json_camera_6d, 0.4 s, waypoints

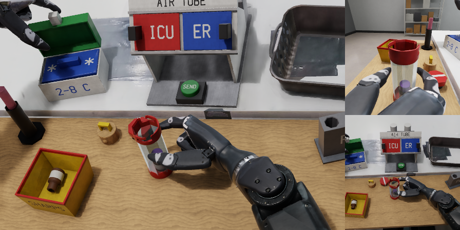R -34 49 814, -95 19 25, 2 -77 64, 41, tips 8 88 167, 8 148 177, -5 102 119, -25 104 120, -43 106 119. L -221 -151 908, 59 57 57, 8 -74 67, 88, tips -18 70 167, -19 172 172, -2 100 118, 18 103 120, 36 106 119. Camera 693, -22 -61 -76
{"right": {"position": [-0.034, 0.049, 0.814], "rotation": [-0.313, -0.610, -0.728, 0.017, -0.770, 0.638], "gripper": 0.041, "thumb": [0.008, 0.088, 0.167], "index": [0.008, 0.148, 0.177], "middle": [-0.005, 0.102, 0.119], "ring": [-0.025, 0.104, 0.120], "little": [-0.043, 0.106, 0.119]}, "left": {"position": [-0.221, -0.151, 0.908], "rotation": [-0.802, 0.348, 0.485, 0.081, -0.741, 0.666], "gripper": 0.088, "thumb": [-0.018, 0.070, 0.167], "index": [-0.019, 0.172, 0.172], "middle": [-0.002, 0.100, 0.118], "ring": [0.018, 0.103, 0.120], "little": [0.036, 0.106, 0.119]}}

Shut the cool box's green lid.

{"right": {"position": [-0.034, 0.049, 0.814], "rotation": [-0.314, -0.609, -0.728, 0.017, -0.771, 0.637], "gripper": 0.000, "thumb": [0.008, 0.088, 0.167], "index": [0.008, 0.148, 0.177], "middle": [-0.005, 0.102, 0.119], "ring": [-0.025, 0.104, 0.120], "little": [-0.043, 0.106, 0.119]}, "left": {"position": [-0.231, -0.102, 0.877], "rotation": [-0.787, 0.316, 0.530, 0.213, -0.668, 0.713], "gripper": 0.093, "thumb": [-0.018, 0.071, 0.167], "index": [-0.019, 0.171, 0.172], "middle": [-0.002, 0.100, 0.118], "ring": [0.018, 0.103, 0.120], "little": [0.036, 0.106, 0.119]}}
